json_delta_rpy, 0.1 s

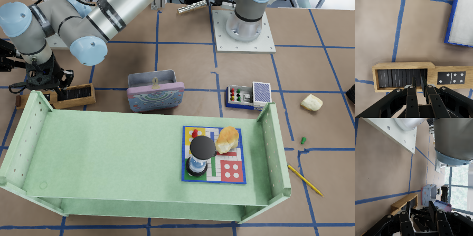R 305 -420 136, -17 85 -50, -10 49 87, 40. L 369 -317 60, -1 2 -100, 22 -98 -2, 15. Camera 889 38 807, -49 5 -87, 1 100 5

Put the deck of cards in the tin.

{"left": {"position": {"x": -0.2, "y": 24.3, "z": 12.3}, "rotation": {"roll": 0.0, "pitch": 0.0, "yaw": 5.7}, "grip": 0.62}}
